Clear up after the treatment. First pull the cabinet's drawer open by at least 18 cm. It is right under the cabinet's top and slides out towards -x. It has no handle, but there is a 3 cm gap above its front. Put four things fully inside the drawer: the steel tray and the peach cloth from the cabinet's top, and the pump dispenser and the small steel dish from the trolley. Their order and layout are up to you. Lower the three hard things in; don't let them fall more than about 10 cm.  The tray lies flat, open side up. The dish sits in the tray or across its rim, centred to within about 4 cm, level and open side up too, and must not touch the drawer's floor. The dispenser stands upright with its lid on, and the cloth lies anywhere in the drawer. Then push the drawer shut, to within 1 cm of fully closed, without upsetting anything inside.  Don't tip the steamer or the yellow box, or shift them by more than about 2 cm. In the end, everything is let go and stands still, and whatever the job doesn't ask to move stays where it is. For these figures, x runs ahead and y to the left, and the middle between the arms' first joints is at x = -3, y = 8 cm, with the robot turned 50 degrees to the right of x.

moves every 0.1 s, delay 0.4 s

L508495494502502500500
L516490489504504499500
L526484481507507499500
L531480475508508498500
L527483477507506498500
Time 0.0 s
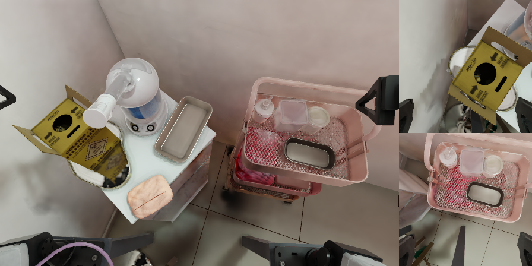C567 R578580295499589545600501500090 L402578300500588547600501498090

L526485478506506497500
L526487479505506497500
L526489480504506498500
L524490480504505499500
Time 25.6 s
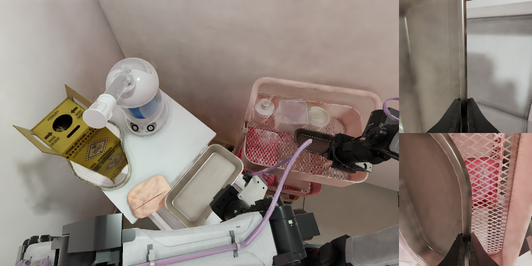C567 R597665300492597523472520406003 L510641264474585546566550443005

L500545493495497495496
L499535496495497496496
L497538501496497497496
L491545505496497499496
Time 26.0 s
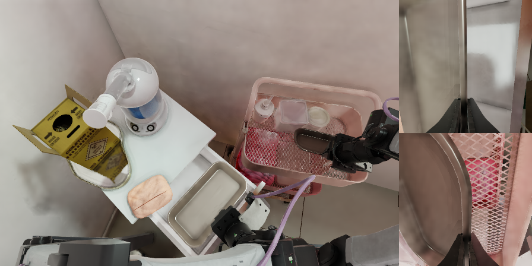C567 R597665300492597523472520406003 L512647254479587545564547439005

L484554509496497500496
L477554515497498502496
L473550519497498502496
L472544521498499502496
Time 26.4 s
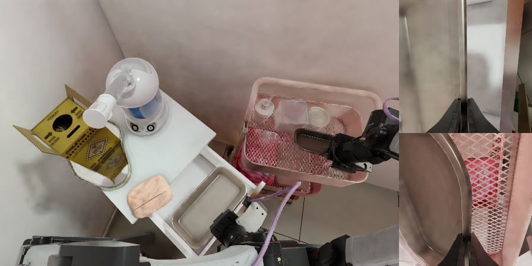C567 R597665300492597523472520406003 L512655253484589544567542439005

L472540524499500502496
L471539524500500502496
L470537525
L478529519501501502496
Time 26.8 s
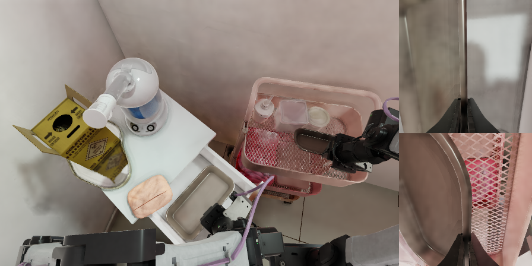C567 R597665300492597523472520406003 L505667258482589543568543440005

L477529519501501503496
L476531521502501503496
L473531519502501503496
L471533518502500505496
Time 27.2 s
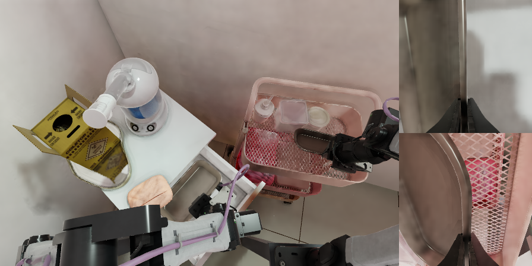C567 R597665300492597523472520406003 L497676266480589542568543441005

L476533515502501505496
R491494501500498499498 L483531511502501504496
R482488503501495499498 L484528508502501504496
R472480503501492499498 L484524505501500504496
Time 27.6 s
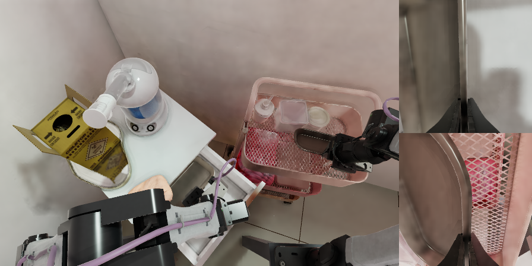C567 R597665299492597523472520406003 L492682272480588544567545441005

R464476503501489499498 L486521504501500503496
R467481498500491500498 L487518503501500503496
R465484493498491500498 L487514502
R463485490497490500498 L487511501500499503496
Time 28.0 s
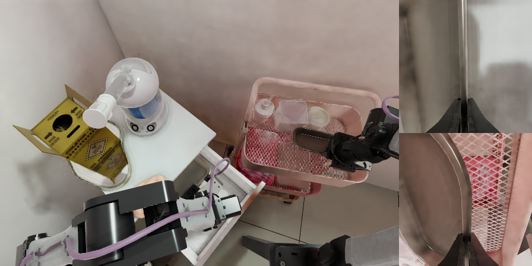C567 R595662301492597524475521405003 L489689275478586546566547441005

R466488490497491500498 L487510501500499503496
R466487489498491500498 L487509500500499503514
R465486488498491500498 L486508500499499503510
R470490487498492500498 L487507500499499504507
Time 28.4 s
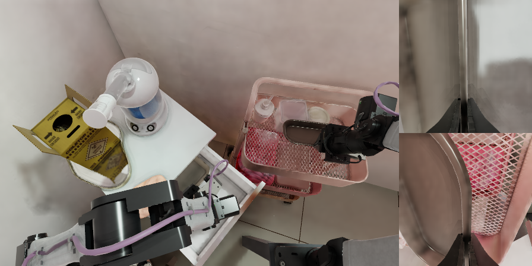C567 R585654304490596526487525404003 L489692276479586547565548441005

R468489486498491500498 L489506499499499503500
R466489485498490500498 L492505498
R471493485498492500498 L493505497
R469492484499491499498 L496498495497499501500
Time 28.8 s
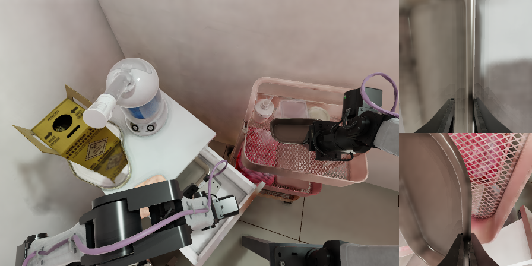C567 R574648303487596526498526403003 L488692276478585547565549442015

R469492483499490499498 L499491493496500500500
R475495484498492499498 L499490493496500500500
R474495483499491499498 L503482489495500498500
R472495480499490499498 L510472486494500495500
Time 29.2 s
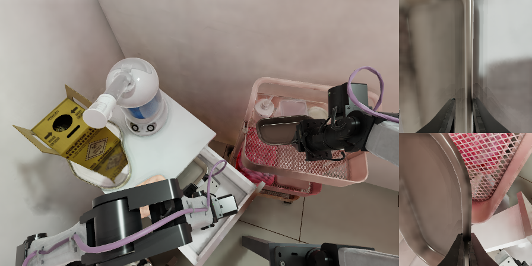C567 R564643302484595526509528404003 L487692277478585548565550442014

R468495478500489499498 L517461479492500491500
R471496478500489499498 L521455474491499488500
R477498480499491499498 L521456470489499487500
R481501480499492499498 L516458467490498490500
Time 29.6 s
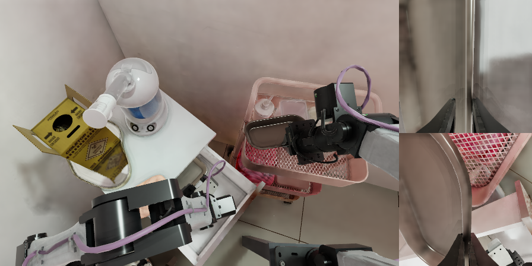C567 R555639299481595525519529406003 L485692276475585546564550442014

R481502480499492499498 L510459466490498493500
R482502479500492499498 L506458464491498495500
R487503484499494499498 L503466470493498496500
R487504483500494499498 L496465471496497499500
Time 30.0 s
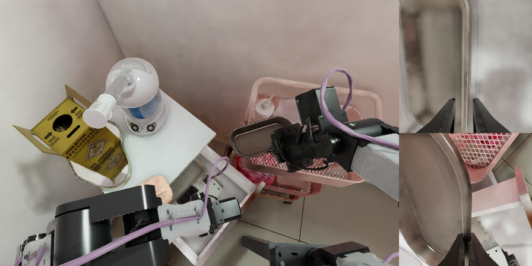C567 R544635294477594524531531410003 L490680271483589542567542439014

R486504482500493499498 L490464470499497503500
R483504479500492499498 L486459468501497506500
R489503485500494499498 L491465475501497504500
R489505484501494499498 L488462482505500503510
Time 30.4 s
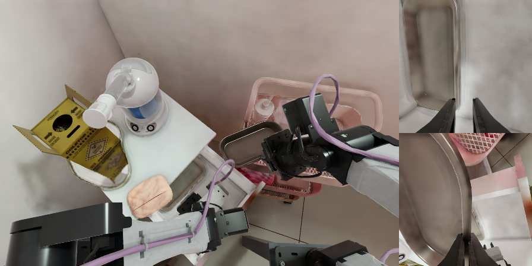C567 R538634289474594523539531413003 L492669263487591539568536437014

R488507480501493499498 L482459486508502504510
R485507477501491499498 L478457487510504505506
R483507475502490500498 L472458492512510504518
R482508473502489500498 L466463499514514504518
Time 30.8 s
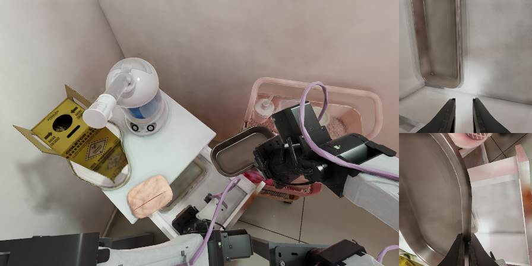C567 R533634284472594521546532417003 L489661255482590540565541436016

R482511470502487500498 L462465505515518503533
R481511471503487500498 L468466507515520502525
R482515475503489501498 L478471506512519500513
R481518477504490501498 L487476506510516499500
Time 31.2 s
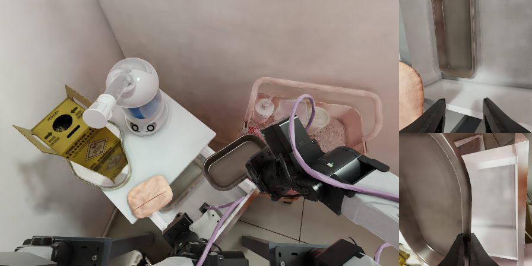C567 R527634276469593518554533423003 L483651251481585550558551436037

R482527481503493501498 L497485504506510498500
R481533485503495500498 L502490501503506498500
R485530493503498500498 L505494499501503497500
R486534498 L504495498500502497500
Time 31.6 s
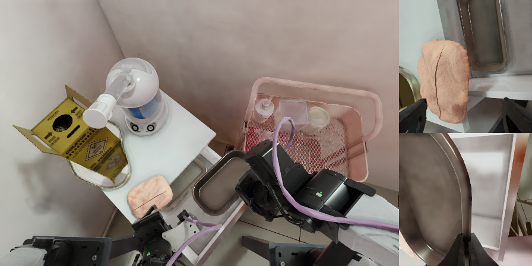C567 R521638265466593512566533433003 L471643253488576564544562435066

R486536501504502501498 L504495498500501497500
R487534502503502501498 L503496497500501497500
R485534503503502501498 L503496498499501497500
R481533507505502503498 L502496498499500497500
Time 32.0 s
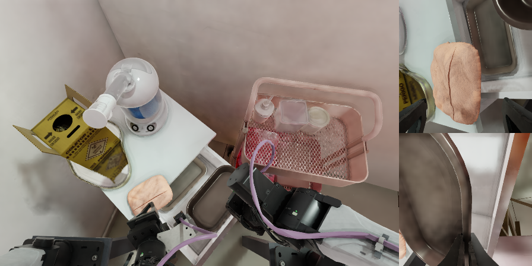C567 R517647258467594508572531438003 L470641254491573568539565435066

R476534510506501504498 L501498499
R475534513506502504498
R469528521508502507498 L499502500
R463524528509502509498 L499502500
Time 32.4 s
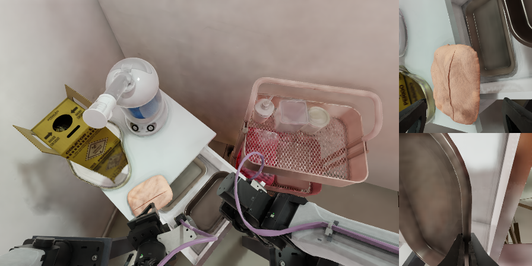C567 R514658256469595507572528437003 L471640254493573568540564435066

R466513526509501509498 L499502500
R464511528510501509498 L499502500
R466514527509501508498 L499502500
R472517523507501506498
